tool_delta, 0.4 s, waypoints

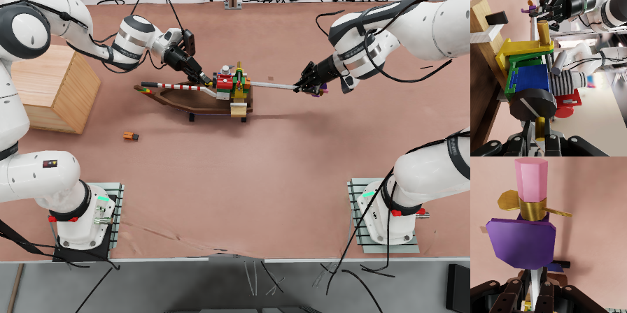R 230 888 633, -63 78 3, -1 3 -100, 17. L -103 846 628, 78 14 -62, 8 -99 -12, 20. Camera 1027, 0 93 37, 100 0 0

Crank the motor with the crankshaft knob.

R500500501500500501484 L498482500503497499500
